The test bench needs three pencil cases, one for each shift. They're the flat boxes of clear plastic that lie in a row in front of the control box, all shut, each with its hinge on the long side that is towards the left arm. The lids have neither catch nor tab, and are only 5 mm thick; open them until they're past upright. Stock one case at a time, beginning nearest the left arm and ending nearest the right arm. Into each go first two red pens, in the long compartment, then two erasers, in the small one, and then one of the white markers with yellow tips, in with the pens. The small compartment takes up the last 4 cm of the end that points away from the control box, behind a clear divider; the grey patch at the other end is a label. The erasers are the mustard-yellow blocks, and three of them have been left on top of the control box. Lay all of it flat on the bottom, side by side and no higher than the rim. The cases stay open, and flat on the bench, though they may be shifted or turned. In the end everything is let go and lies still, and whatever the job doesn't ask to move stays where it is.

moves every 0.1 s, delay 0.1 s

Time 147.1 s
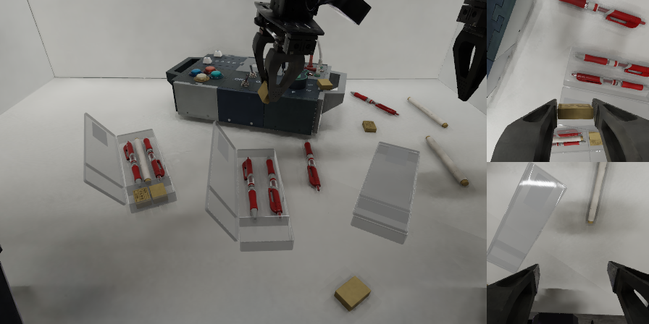C536 R578539343497600499600503506069 L507549353487599506515508401032

R501498501 L503500467499504506490
L502500467499504507490
L499502465499503508490
L500503458498504509490
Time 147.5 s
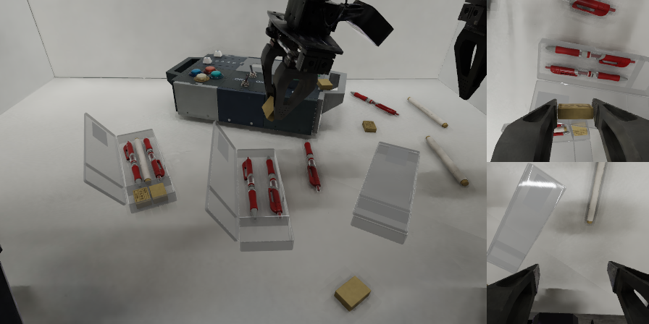C536 R578538343497600500600503506069 L508550342479598504511507401032

L501501468499504507490
L500503468498503507490
L498507465498503509490
L499511458497504511490
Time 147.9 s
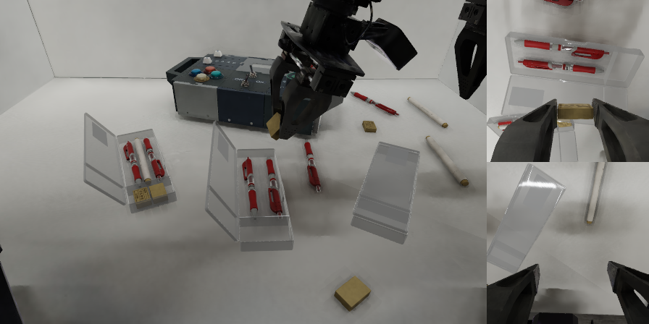C536 R578538343497600500600503506069 L509551332473596503508505400032

L499511467498504508490
L497520472497504509490
L495529474497503510490
L495533472497503511490
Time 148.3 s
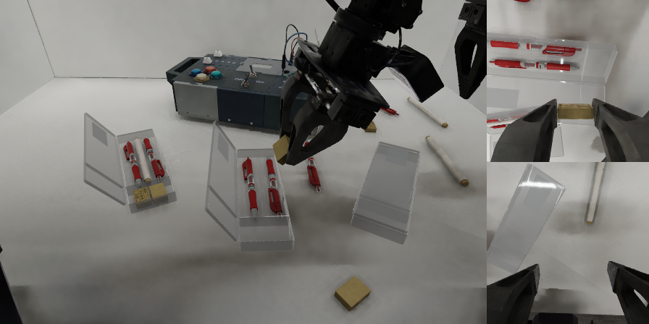C536 R578538343497600500600503506069 L510555321464593501503503400032

L497526476497503509490
L496524483498503507490
L496523490499502506490
L497522492499501505490
